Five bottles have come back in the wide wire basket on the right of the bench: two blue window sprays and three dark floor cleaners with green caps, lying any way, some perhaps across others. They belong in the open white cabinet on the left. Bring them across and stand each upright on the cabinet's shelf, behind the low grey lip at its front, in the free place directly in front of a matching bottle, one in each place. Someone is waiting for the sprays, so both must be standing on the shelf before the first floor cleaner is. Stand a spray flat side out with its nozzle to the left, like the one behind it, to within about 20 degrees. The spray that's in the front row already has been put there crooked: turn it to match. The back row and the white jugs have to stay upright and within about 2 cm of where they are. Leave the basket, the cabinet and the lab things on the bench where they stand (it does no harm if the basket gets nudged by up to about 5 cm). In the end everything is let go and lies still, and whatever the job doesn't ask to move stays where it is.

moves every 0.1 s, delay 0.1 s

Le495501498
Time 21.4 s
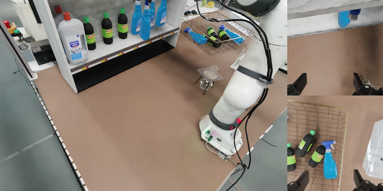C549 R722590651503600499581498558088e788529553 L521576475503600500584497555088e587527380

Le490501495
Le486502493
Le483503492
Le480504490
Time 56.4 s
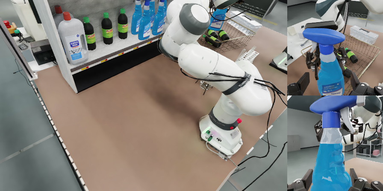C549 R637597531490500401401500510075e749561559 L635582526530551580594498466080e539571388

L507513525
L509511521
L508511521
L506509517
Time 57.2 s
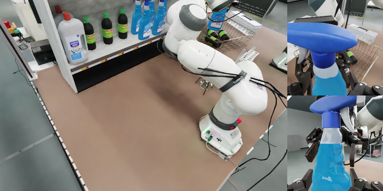C549 R638597531490500401401500510075e749561559 L639589538533552579593497463071e543575399

L500501501500500501460
L500500501500500500460
L500500501500500500460
R500501500500500499514 L500500501500500500460
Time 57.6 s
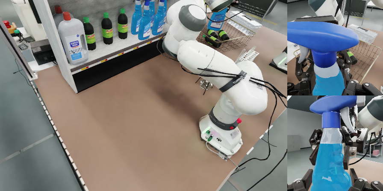C549 R638596531490500401401500510075e749561559 L639589538533551579593497463055e543576399

R500501501500500499513
R500500501500500500513
R500503501501500500507 L501498501
R501504508 L501495500
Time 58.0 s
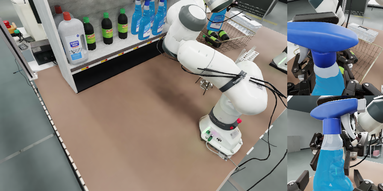C549 R638596531490500401401500510088e749562560 L639590538533552579593497463055e543576399

R501504515 L500498500
R503501528 L494500500500497500490
R504501534 L487501500501494500490
R504502535 L476502499501489501490
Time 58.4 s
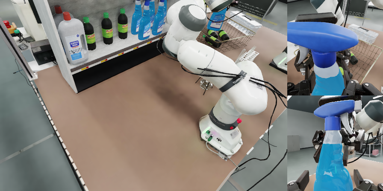C549 R638596540489500401401500511088e749565563 L636590539530551580594497467055e543575398

R504503533501500499500 L470503498500486501490
R506507525501504495500 L466503498500485501490
R509510520501507491500 L467503499501485501490
R512514513502511488500 L467505498501485501490
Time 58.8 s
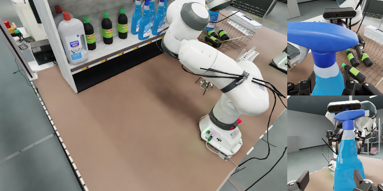C549 R641599552484501401402507516088e751566567 L623591538513551585599498486055e541571393

R512516510503513486500 L467504498501485501490
R512517508502514486500 L467502498501485500490
R512517508502513486500 L466503499500485500490
R512518509502513486500 L467504499500485501490
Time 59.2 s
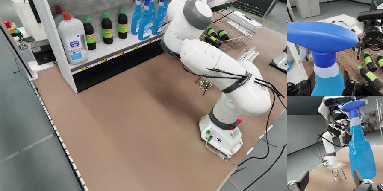C549 R645604556469508405408524532088e758553564 L611593538496551586600498506055e541568389

R512516510502513486500 L467503499501485501490
R512516509502514486500 L468503499501485501490
R511517509502514486500 L469504498501486501490
R512517509502513486500 L470504499500487501490
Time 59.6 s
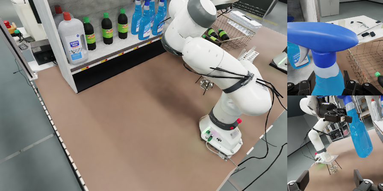C549 R650611561455519413423541549088e766543558 L597595538478551583596499527054e542565387

R512516510502513486500 L472503499501487501490
R512517511502513486500 L474502500500488501490
R513518510502513485500 L475502500500489501490
R513517509502513485500 L479502500500490501490
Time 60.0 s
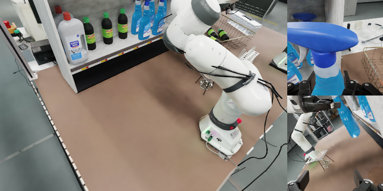C549 R655619566443533425447555564088e773535552 L585596537462551577589499545054e543562387

R512517510503513486500 L481503500500491501490
R513517510503513486500 L483502500501492501490
R513518510502513485500 L482501500501492501490
R513517510502513485500 L484501500500493501490
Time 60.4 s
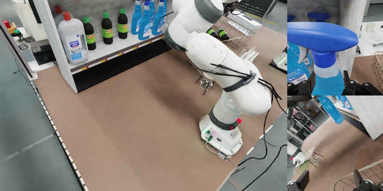C549 R660626570438548437473562574088e779531547 L577597537453550572583499555054e545561388

R513516511502512486500 L487501500500495501490
R513517511502512486500 L490500500500496501490
R514517511502513485500 L489501499500495501490
R514517511503513485500 L493500500500497501490
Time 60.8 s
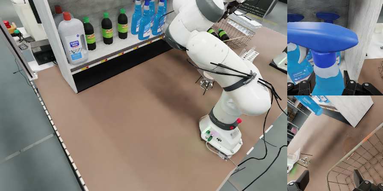C549 R665633575439562450501563577088e782528543 L573598537448550569580500560054e545560388

R513516510503513485500 L498500500
R513517511502512485500
R513517511502512485500 L497500500
R514516511502513485500 L498500500
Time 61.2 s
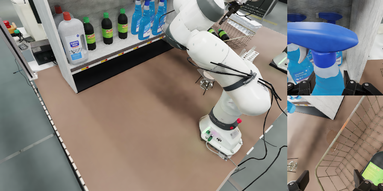C549 R670639579445574461525559577088e784527540 L573598537447550569579500561054e546560389

R514516511503513485500
R514516511503512485500
R513516512502513485500
R514517512502513485500
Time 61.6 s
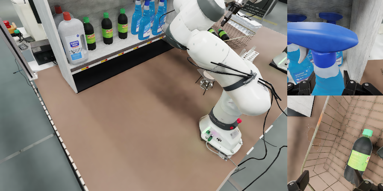C549 R676647584458587474554547570088e783527539 L572598537447550569579500561054e546560389

R514518512502512485500
R511518511502511487500
R509519511502511488500
R504522507502508491500
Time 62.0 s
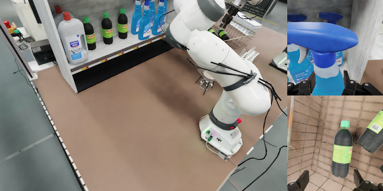C549 R681653587470594481571535561088e781528540 L572598537447550569579500561054e546560389

R501524504502505493500
R497522501501503497500
R497519501501502498500
R496515500
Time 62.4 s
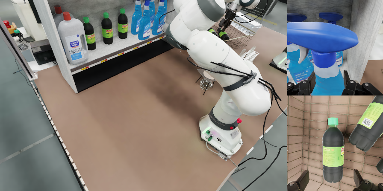C549 R681663588477596485578528556088e775531541 L572598537447550569579500561054e546560389

R495513499
R496511500
R496509500
R497507500
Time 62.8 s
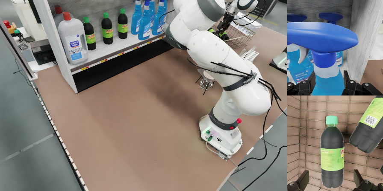C549 R680668588477596485578527556088e772533542 L572598537447550569579500561054e546560389

R497507500
R497507500
R497507501
R497506501
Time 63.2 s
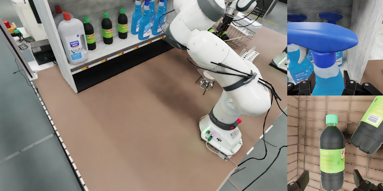C549 R680671587477596485578527556088e770534543 L572598537447550569579500561054e546560389

R498504501
R498501501
hold
hold
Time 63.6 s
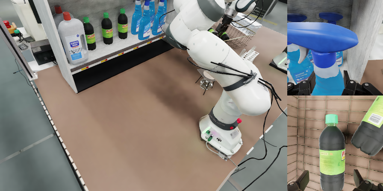C549 R679672587477596485578527556088e768535543 L572598537447550569579500561054e546560389

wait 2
R497510499 L495501507500501499490
R495518498500501500500 L491503515
R494524498 L484504525500502499490
R494522498 L482504529
R494519497 L480502531
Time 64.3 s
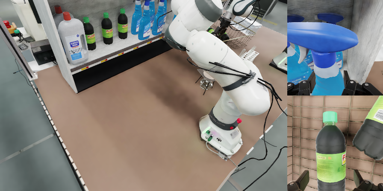C549 R677680586477596485579527555088e764539545 L566599545449550570580499560054e546563392

R494519498 L479500530
R495515499 L481501529
R496511499 L481503528
R498504500500500500460 L486511521
